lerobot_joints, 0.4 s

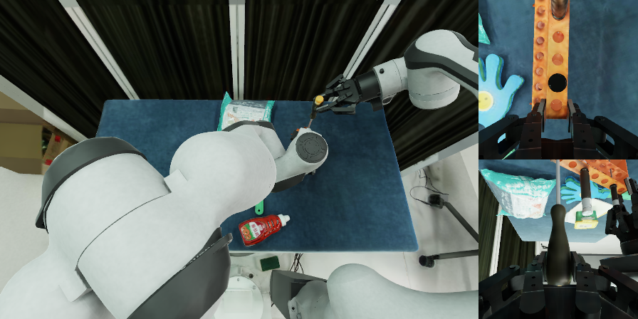R joints -69 49 66 -104 14 108 23, 575 -216 247, -16 85 -51, -98 -18 0, 28. L joints -47 22 3 -130 17 163 -86, 421 -160 85, 23 -8 -97, -33 -94 0, 22. Camera 118 6 872, 38 2 -93, 7 -100 0
{"right_j1.pos": -68.9, "right_j2.pos": 48.7, "right_j3.pos": 65.7, "right_j4.pos": -104.3, "right_j5.pos": 13.9, "right_j6.pos": 107.9, "right_j7.pos": 23.3, "right_grip.pos": 33, "left_j1.pos": -47.1, "left_j2.pos": 22.0, "left_j3.pos": 3.1, "left_j4.pos": -129.5, "left_j5.pos": 17.1, "left_j6.pos": 163.4, "left_j7.pos": -86.4, "left_grip.pos": 26}

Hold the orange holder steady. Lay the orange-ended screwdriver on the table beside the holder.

{"right_j1.pos": -70.5, "right_j2.pos": 47.9, "right_j3.pos": 67.3, "right_j4.pos": -103.8, "right_j5.pos": 15.4, "right_j6.pos": 105.7, "right_j7.pos": 23.7, "right_grip.pos": 0, "left_j1.pos": -47.0, "left_j2.pos": 22.6, "left_j3.pos": 3.1, "left_j4.pos": -129.6, "left_j5.pos": 17.1, "left_j6.pos": 163.8, "left_j7.pos": -86.4, "left_grip.pos": 0}
